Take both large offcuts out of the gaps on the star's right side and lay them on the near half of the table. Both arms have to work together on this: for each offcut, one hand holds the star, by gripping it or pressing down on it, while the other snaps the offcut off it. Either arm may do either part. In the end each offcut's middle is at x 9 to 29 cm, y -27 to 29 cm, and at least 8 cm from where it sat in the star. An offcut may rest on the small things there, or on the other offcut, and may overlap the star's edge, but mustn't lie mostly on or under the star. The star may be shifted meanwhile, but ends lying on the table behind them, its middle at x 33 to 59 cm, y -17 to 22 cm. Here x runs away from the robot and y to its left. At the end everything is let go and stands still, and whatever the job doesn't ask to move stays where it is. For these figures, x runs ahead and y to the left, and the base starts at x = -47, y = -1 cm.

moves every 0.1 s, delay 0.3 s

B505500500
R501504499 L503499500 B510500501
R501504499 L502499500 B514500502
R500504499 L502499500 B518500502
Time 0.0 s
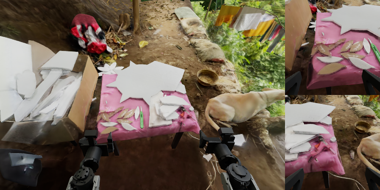C550 R580659320501535594600499499089e573649161 L453660318499537593600499501089e460648159 E500549

R500503499 B519500502
B520500502
B520500502
B520500502
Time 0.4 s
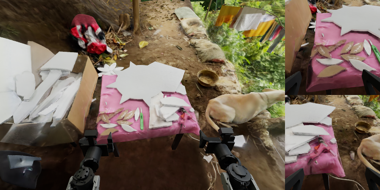C549 R577654328501535594600499500089e571644169 L450655325498537593600499502089e458643166 E500549

B520500502
B520500503
B520500503
B520501502
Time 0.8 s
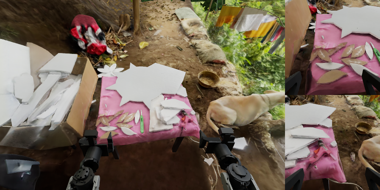C550 R579652325502535594600499498089e571642166 L452653323499537593600499501089e458642164 E500549

B520501502
B520501502
B520501503
B520501503
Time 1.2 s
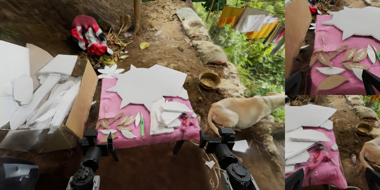C550 R579653325501535594600499499089e571644165 L451654322499537593600499501089e458643163 E500549

B519501503
B519501503
B519500502
B520500502
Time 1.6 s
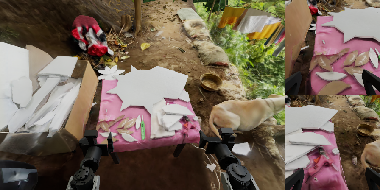C550 R576655326501535594600499499089e568645167 L448656324499537593600499501089e455644165 E500549

B520501502
B520501503
B520501503
B520501503
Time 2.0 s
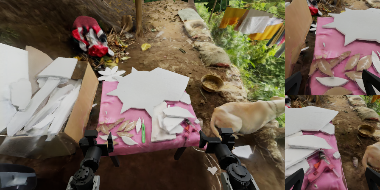C550 R578652323500535594600499500089e572642163 L450653319498537593600499502089e459641160 E500549

B520501502
B520501502
B520501502
B520501503
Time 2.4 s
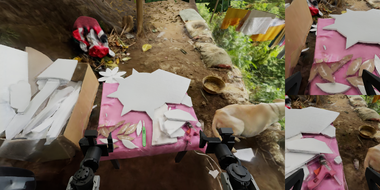C549 R582652326501535594600499499089e574643167 L454653324499537593600499501089e461642165 E500549

B520501503
B520500502
B519500502
B519501502
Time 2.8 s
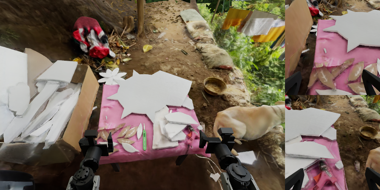C549 R577653325500535594600499500089e571644165 L449654321498537593600499502089e458643162 E500549

B519501503
B520501503
B520501503
B520501502
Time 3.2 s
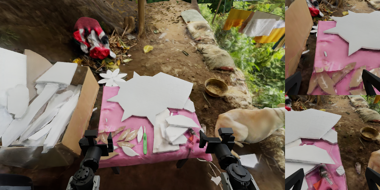C549 R577653325502535594600499498089e569643165 L449654323499537593600499501089e456642164 E500549

B520501502
B520501502
B520501503
B520501503
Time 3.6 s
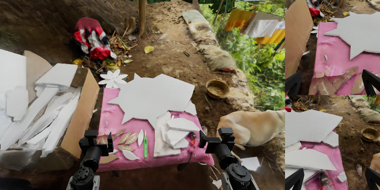C550 R583652330501535594600499499089e576642171 L456653327499537593600499502089e463641168 E500549

B520501503
B520501503
B520500502
B520500502
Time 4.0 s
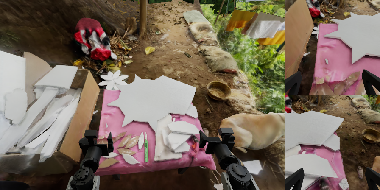C550 R578654327501535594600499499089e571644168 L450655324498537593600499502089e458644165 E500549

B520501502
B520501503
B519501503
B519501503
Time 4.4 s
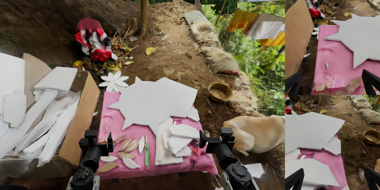C549 R583652327502535594600499498089e575642167 L456653325499537593600499501089e463642166 E500549

B519501502
B520501502
B520501503
B520501502
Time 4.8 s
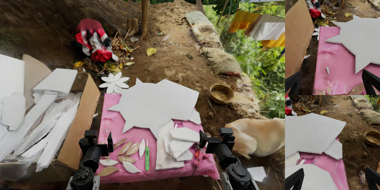C549 R577652328501535594600499499089e570642169 L449653325498537593600499502089e457641166 E500549

B520501502
B520501502
B520501503
B520501503
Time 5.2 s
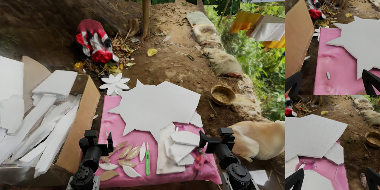C549 R581654326501535594600499499089e574644167 L453655323498537593600499502089e461644164 E500549

B520500503
B520500503
B520501502
B520501502
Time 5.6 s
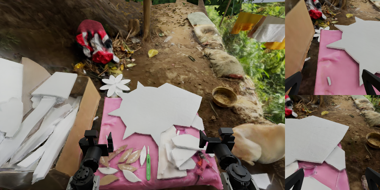C550 R578653326502535594600499498089e569643167 L450654324499537593600499501089e457643165 E500549

B520501502
B520501503
B515501502
B510501501
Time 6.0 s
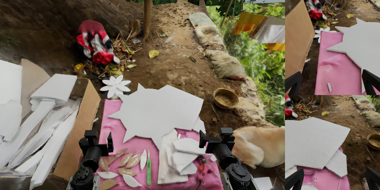C550 R578653325501535594600499499089e571643166 L450654322499537593600499502089e458642163 E500549

hold
hold
hold
hold
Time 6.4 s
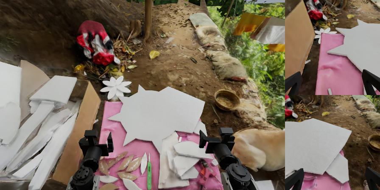C550 R580652326500535594600499500089e575642167 L452653322498537593600499503089e462642163 E500549

R505501504500499504500 L503502502499501500500
R509503507500497509500 L507503503498502500500
R517506512499496513495 L510505505497503501487
R520506516499495516495 L513506507497504501487
R523505518500495518492 L515506510496505501482
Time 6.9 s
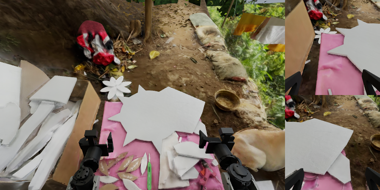C550 R580653326498535594600502501089e575642167 L452653322498537593600499503089e462642163 E500549

R523506518500495518495 L516506511495505501489
R522507518499495518493 L518507512495506501480
R522507519499494519500 L519508513495506502487
R522506520499494519494 L520509513495506502480
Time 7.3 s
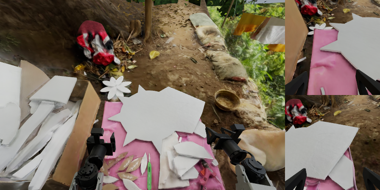C550 R588656332482533593596527509080e578646175 L458657324503543590600500497067e460643166 E500549

R522507520498494518500 L520508514495506501487
R520508521498494518493 L519509514495506501481
R519509522498494518495 L518509514495506502489
R517510523496494518493e528501532 L518510515495506502483
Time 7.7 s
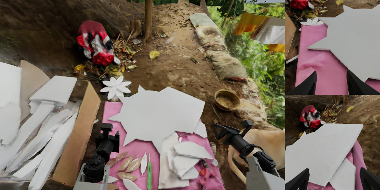C550 R596659338465528589584552516072e584648186 L467661328510550586599500489040e458646173 E500549

R516510523495494518495e531498532 L517511515495506502490
R516510524495494516493 L515512516495505502489
R513511525495493516495 L514513516495505502495
R507512527494492517493e530493538 L512514517496505501495e490504526
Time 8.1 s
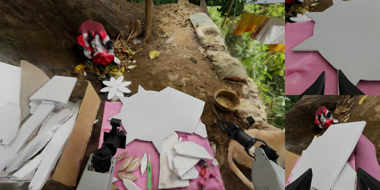C550 R603663346451521585565574519063e592649198 L475665333516556581598500480016e456648182 E500549

R507514527492492517495e534490538 L510515517496505501500
R510514526491492515493 L506517518497504502496
R511512528492493515495 L506518518497503502500
R506512530492493515493e529483548 L506517516497503501500
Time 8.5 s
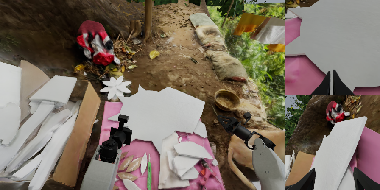C550 R605669355437515576542589518054e601648212 L481671339521562576596500473002e453650191 E500549

R502514529492492515500e535477548 L505514515498502501500
R506508519495495508500 L501508510
R515505518495497506495 L501506507499501501500
R509501519496496509495e527477534 L501506506
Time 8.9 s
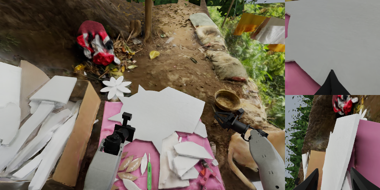C550 R605676364426508567520598510045e611643228 L483678345523565572595500469000e452651198 E500549

R505511516494495507500 L502505507
R510501515497498504500 L501503506500501500500
R508497513 L501502504e494500506
R503500509500500501500 L501501503
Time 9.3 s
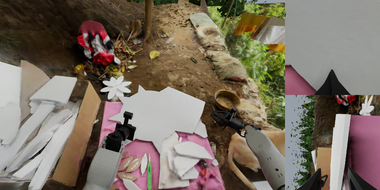C550 R605681370420504560507600502039e620636241 L484681347523567571595500468000e451651202 E500549

R498503506e504492512 L499501503
R496508504499499501500e505492512 L499501503
R498504505 L499501503
R503503507499500501500 L499501503500501501500
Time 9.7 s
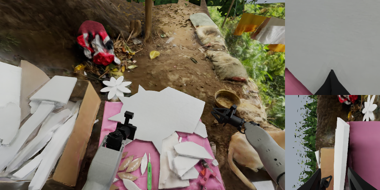C550 R607681374420502560503600501039e622631249 L485683348524567570594500467000e450651203 E500549

R500499507 L499501503
R499499506 L499500503
R497501502e503497502
R497501500e504497501
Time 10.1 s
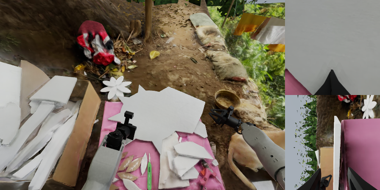C550 R606684375419501559502600500039e623630253 L484683349524567570594500467000e450651204 E500549

hold
R504497501
R503499500
hold
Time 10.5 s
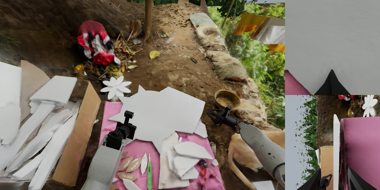C550 R603684376418501558501600499039e622629255 L484683349524567570594501467000e450651205 E500549

hold
hold
R495500505 L500506500
R489500509 L500512500
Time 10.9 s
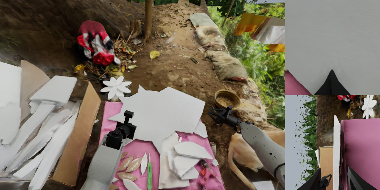C550 R605684376419502558501600499039e623628255 L484683349524567570594501467000e449651205 E500549

R485500512 L500517498
R480498514 L499516496
R479498515 L498516493
R481500514e494496513 L497518491
R483500513e496495512 L497516491
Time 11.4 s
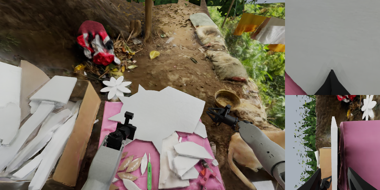C550 R602684379419502559502600499039e621629256 L484686350525566571594501466000e449651205 E500549

R488498512 L497515491497499500500
R496496509501501500461 L497515491496499501500
R499498504501501500461 L498515491496499501500
R500500501500500500476 L497515491496499501500
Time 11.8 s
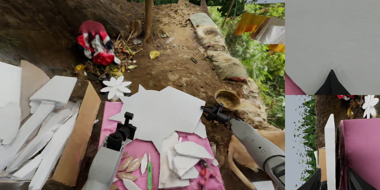C550 R593686383418502558501600498039e618628260 L484686351526564573594501466000e449651204 E500549

R501498501500500501492 L497515491496499501500
R501498501500500501492 L497515491496499501500
R501499500500500501492 L497516491496499501500
R501494499499500498492 L497515491496499501500
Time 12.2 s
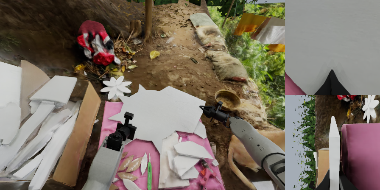C550 R592685384419503558503600499009e617628262 L484686351526563573594501466000e449651204 E500549

R502488499497500496492 L497515491496499501500
R503476498497500496492 L497515491496500501500
R503471495498501497492e531494474 L497515491495500501500
R503468491e535490475 L497515491496499501500
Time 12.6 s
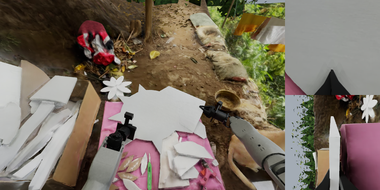C550 R592684385419506558505600497009e618628260 L484686351526563573594501466000e449651204 E500549

R505474489500499496492 L497515491496499501500
R505477492 L497515491496499501500e496499497
R502481494 L497515491496499501500e495499497
R498487495e518488494 L497515491495500501500
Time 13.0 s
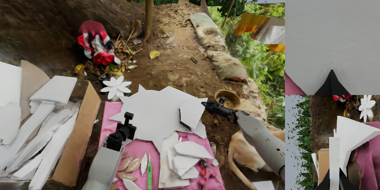C550 R592675384420510558508599494009e627626253 L484686351526563573594501466000e449651204 E500549

R499490495499499499492e520485496 L497515491495500501500
R503491496 L497515491496500501500
R507483502 L497515491496500501500
R503487500 L497515491496500502500
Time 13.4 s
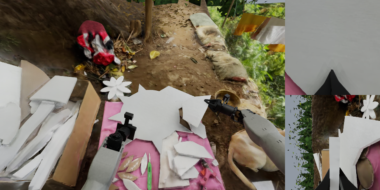C550 R592667381420511558509599494009e635623248 L484686351525563573594501467000e448651204 E500549

R499492498e513489499 L497515491496499502500
R498492498e514487500 L497515491496499501500
R501494498 L497515491495500501500
R505490503 L498515491495500501500
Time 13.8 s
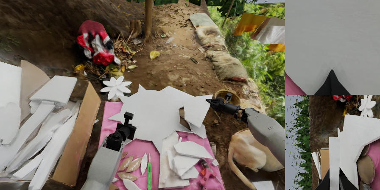C550 R594663381420512559511599494009e639620247 L484686351526563573594501466000e448651204 E500549

R502494502 L497515491496499501500
R499497501 L497515491496499501500
R499498500 L497515491496499501500
R499498500 L498515491496499501500
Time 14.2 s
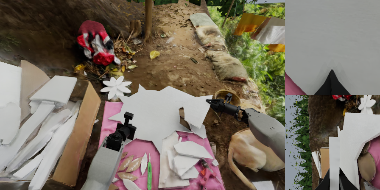C550 R594663379420514558512599493009e642617246 L484686351526563573594501466000e448651204 E500549

R498498500 L498515491496500501500
L497515491496500501500
L497515491496499501500
L497515491496499501500
L498515491496500501500
R491498491500501499492 L497515491496499501500
R483497481 L497515491496499501500
R476496471500500498492 L497515491496499501500
R477503468498500497492 L498515491496500501500
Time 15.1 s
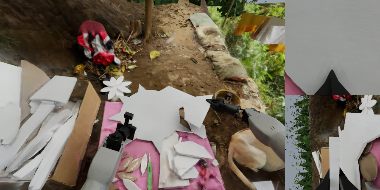C550 R593662380420513558512599493009e643617245 L484686351526563573594501466000e448651204 E500549

R477502467498500497492 L498515491496500501500
R484500478 L497515491496499501500
R483499478e501505480 L497515491496499501500
R482499477500501498492e499507476 L498515491496500501500
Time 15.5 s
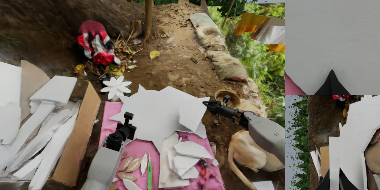C550 R586659372421515560514599494009e647616238 L484686351526563573594501466000e448651204 E500549

R474496471 L497515491496499501500
R477505473498499498492 L497515491496499501500
R479506474 L497515491496500501500
R479500476499501498492e496508477 L498515491496499501500
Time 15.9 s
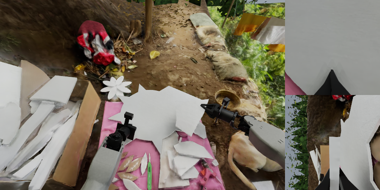C550 R579655364423516561516599495009e649616230 L484686351526563573594501466000e448651204 E500549

R476496473500501498492e494510474 L497515491496499501500
R479498479 L497515491496499501500
R474507474498499499492 L497515491496500501500
R474505475499500498492 L498515491496500501500
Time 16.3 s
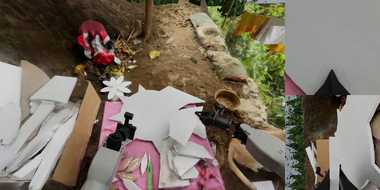C550 R571658354423521560519598491009e650617224 L484686351526563573594501466000e448651204 E500549

R471501472500501497492e490511478 L497515491496499501500
R479499480e489512481 L497515491496499501500
R477502480 L498515491496499501500
R471504476498500499492 L497515491496499501500
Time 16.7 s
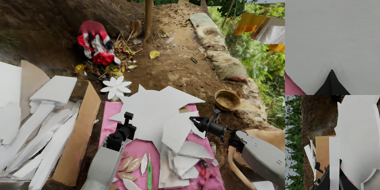C550 R561657345424522561522597492009e648620216 L484686351526563573594501466000e448651204 E500549

R470502476499501497492 L497515491496500501500
R477499482e490509487 L497515491496500501500
R476502482500500499492e487511487 L497515491496499501500
R471504479499500498492 L497515491496499502500
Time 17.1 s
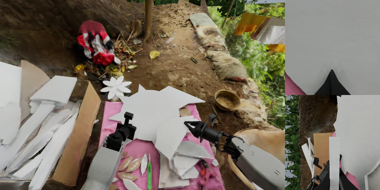C550 R552656338426525563524597491009e645623210 L484686351526563573594501466000e448651204 E500549

R468502478 L498515491496499501500
R476499483500500499492 L497515491496499501500
R477502484 L497515491495499501500
R473503482499501498492 L497515491495500501500
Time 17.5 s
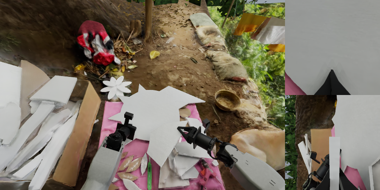C550 R543657330427527563527596490009e641626206 L484686351526563573594501466000e448651204 E500549

R468502480499501497492 L497515491496500501500
R474500484e483511489 L497515491496499501500
R476501485500500499492e482512488 L497515491496499501500
R474503484 L497515491496499501500
